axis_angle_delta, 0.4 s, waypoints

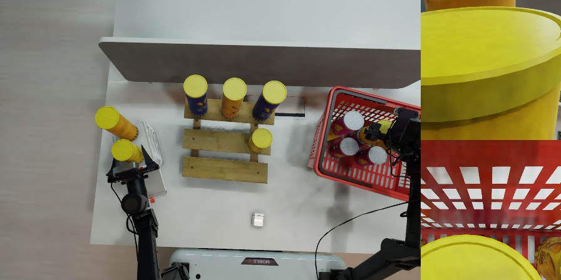R 538 -394 196, 53 -15 -83, -26 -97 0, 67. L 426 474 223, 95 30 -6, 31 -95 0, 87. Camera 315 193 1079, 19 1 -98, 4 -100 -1

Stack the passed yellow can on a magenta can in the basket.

right position: 0.0 0.0 0.0; gripper: 3.2
left position: 0.1 0.0 0.0; rotation: 0.02 -0.50 -0.87 0.5; gripper: 8.3
